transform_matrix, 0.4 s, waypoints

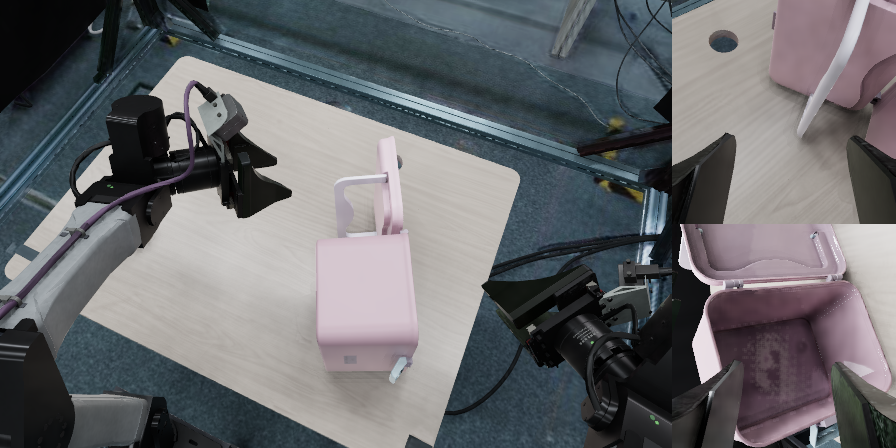R 336 -150 219, 63 62 -47, -6 -56 -82, 53. L 391 204 210, 69 -68 -23, -67 -73 15, 65. Camera 68 -39 801, 42 19 -88, 41 -91 0
right matrix: 0.773 -0.060 0.632 0.336 -0.549 -0.563 0.618 -0.150 0.318 -0.824 -0.468 0.219; gripper: 0.053
left matrix: 0.266 -0.669 0.694 0.391 -0.048 -0.728 -0.684 0.204 0.963 0.149 -0.225 0.210; gripper: 0.065

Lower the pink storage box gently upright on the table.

right matrix: 0.898 0.038 0.439 0.317 -0.428 -0.163 0.889 -0.086 0.105 -0.986 -0.130 0.227; gripper: 0.052
left matrix: 0.548 -0.215 0.808 0.341 0.035 -0.960 -0.278 0.308 0.836 0.181 -0.519 0.154; gripper: 0.086
